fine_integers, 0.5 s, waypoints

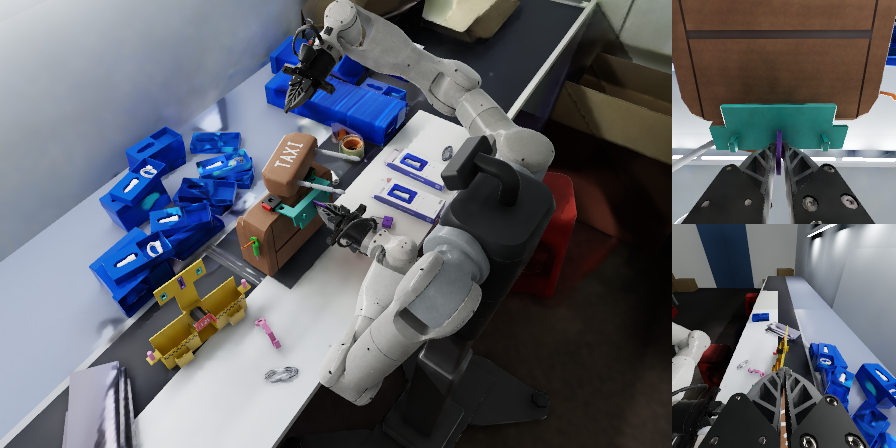R 518 -44 473, 4 90 -44, 100 -4 0, 0. L 406 -1 242, 100 -4 7, 4 100 0, 4. Camera -124 705 1227, 36 -53 -77, -83 -56 0
51801,-4379,47306,-15725,-15085,-9816,0,40594,-80,24235,328,14990,-287,398

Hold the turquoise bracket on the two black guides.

51803,-4381,47335,-15701,-15097,-9832,0,43482,-35,24505,309,14841,-347,0
